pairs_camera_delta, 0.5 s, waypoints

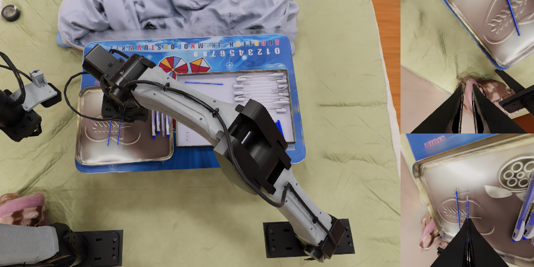R -200 -42 716, -38 27 88, 93 13 35, 2. L -384 -12 649, -3 31 95, 77 61 -18, 18. Camera 715, 3 -30 -95

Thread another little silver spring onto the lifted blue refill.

R: position x=-6 y=-4 z=+4 rotation rx=+1.4 ry=-0.3 rz=+0.8 grip=-2 | L: grip=+1
